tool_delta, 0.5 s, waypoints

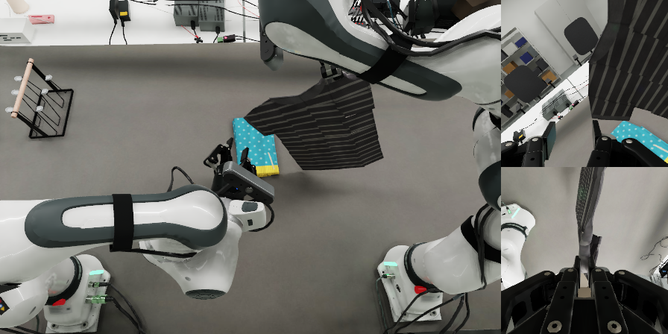R 185 499 430, 51 86 1, -2 0 100, 11. L -28 658 332, 13 30 95, 78 56 -28, 45. Camera 1043, 1 92 39, 100 -1 0

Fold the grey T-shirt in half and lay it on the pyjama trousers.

R498500502499500499489 L500500500500499501499
